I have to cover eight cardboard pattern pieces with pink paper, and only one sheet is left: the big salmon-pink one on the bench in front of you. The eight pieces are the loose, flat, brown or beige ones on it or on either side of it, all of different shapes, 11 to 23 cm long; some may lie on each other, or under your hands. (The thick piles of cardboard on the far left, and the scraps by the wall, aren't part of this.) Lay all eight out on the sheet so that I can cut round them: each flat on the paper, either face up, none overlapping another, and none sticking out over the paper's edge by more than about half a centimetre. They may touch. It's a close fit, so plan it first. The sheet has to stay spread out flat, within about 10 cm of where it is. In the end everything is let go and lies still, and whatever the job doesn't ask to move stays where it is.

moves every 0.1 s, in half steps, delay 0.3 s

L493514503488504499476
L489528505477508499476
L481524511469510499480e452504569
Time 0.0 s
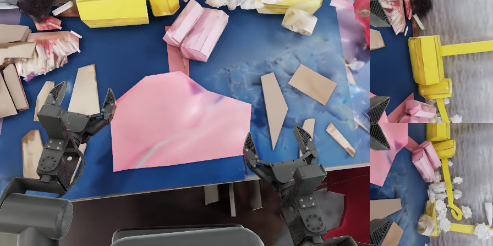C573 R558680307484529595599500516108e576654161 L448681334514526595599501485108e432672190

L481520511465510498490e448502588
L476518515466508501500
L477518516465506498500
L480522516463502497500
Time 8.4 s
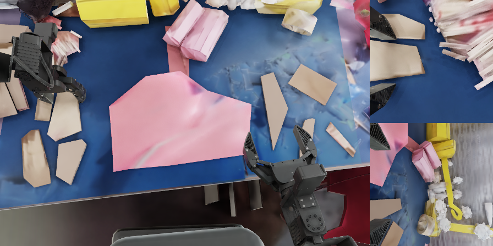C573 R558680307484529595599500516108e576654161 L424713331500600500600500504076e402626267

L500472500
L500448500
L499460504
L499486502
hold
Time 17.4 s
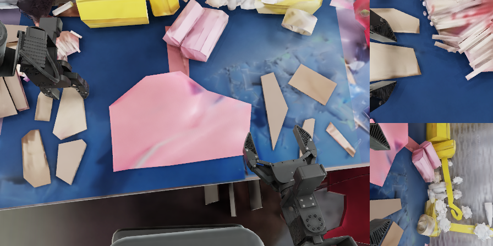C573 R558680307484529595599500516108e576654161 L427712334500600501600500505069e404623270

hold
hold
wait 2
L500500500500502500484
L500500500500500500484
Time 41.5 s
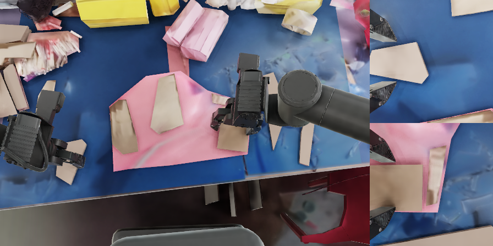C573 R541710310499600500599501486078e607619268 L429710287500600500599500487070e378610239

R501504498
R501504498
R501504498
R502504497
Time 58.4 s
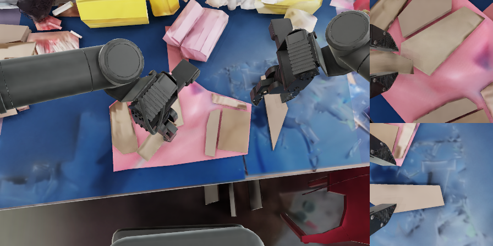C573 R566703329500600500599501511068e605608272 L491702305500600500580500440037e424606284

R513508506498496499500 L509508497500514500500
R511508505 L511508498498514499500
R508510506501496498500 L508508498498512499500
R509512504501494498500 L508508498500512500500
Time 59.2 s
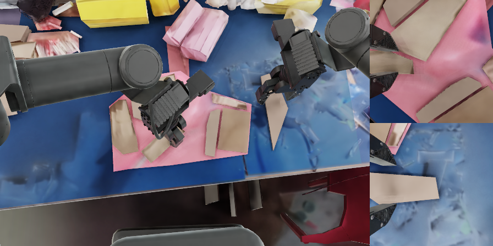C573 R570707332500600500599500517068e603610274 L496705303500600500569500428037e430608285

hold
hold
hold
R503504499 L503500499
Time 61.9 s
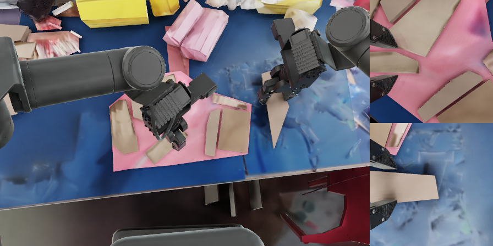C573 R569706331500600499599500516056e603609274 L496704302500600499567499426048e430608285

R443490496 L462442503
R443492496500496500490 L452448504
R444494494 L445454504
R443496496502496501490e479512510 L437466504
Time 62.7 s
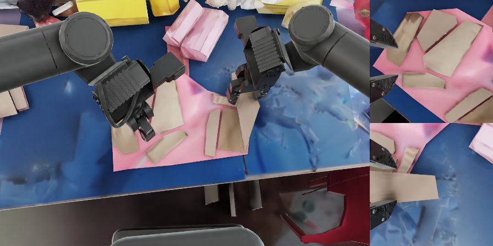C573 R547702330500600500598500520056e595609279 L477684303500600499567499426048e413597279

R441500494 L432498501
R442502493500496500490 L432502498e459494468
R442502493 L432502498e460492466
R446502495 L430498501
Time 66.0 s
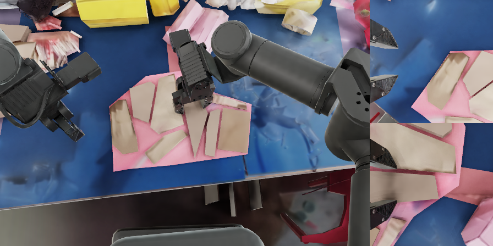C573 R513709326500600500596500528056e572618285 L438686303500600500567500426048e391592261

R500500500500500500506
hold
R500486500
R500470500
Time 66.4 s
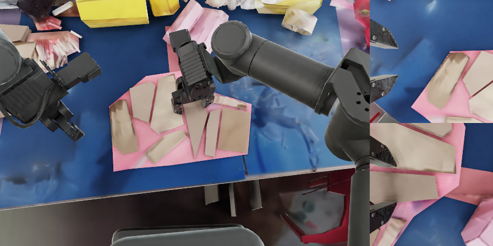C573 R513709326500600500596500528063e573618285 L438686303500600500567500426048e391592261

R526448491
R549434480
R564430476
R564428473
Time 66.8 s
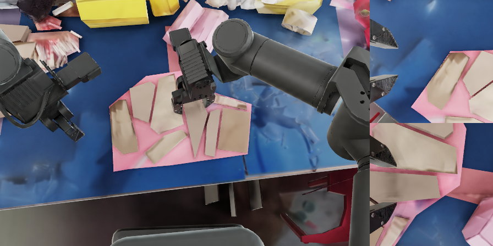C573 R514706325501600499596500528063e575616285 L438686303500600500567500426048e391592261

R564428473
R563428475
R563428475
R564428473
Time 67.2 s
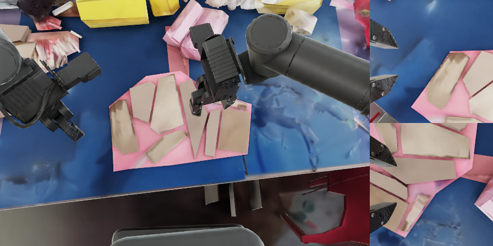C573 R527693320501600499596500528063e590610281 L438686303500600500567500426048e391592261

R539456485e537456477
R511482498e512470493
R502496501
hold
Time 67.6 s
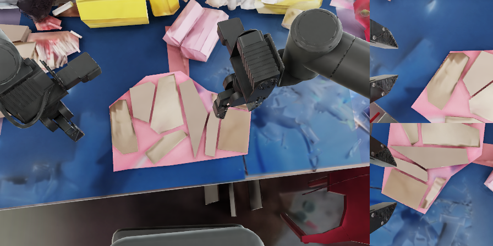C573 R538680314500600499596500528063e603603275 L438686303500600500567500426048e391592261

hold
hold
hold
hold
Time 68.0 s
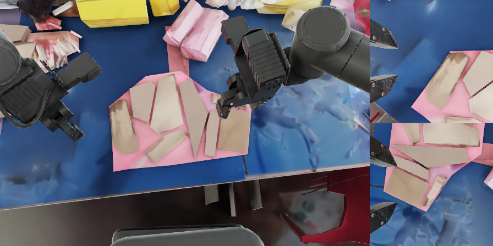C573 R539679314500600499596500528063e604600274 L438686303500600500567500426048e391592261

hold
hold
hold
hold
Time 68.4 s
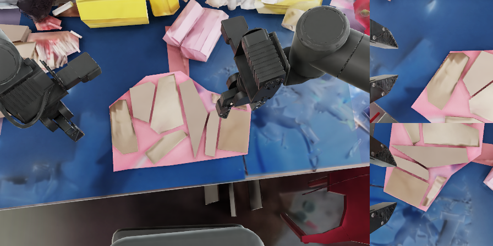C573 R539679314500600500596500528063e604600274 L438686303500600500567500426048e391592261

hold
hold
hold
hold
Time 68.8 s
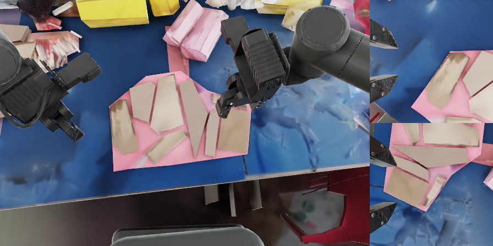C573 R539679314500600500596500528063e604600274 L438686303500600500567500426048e391592261

done
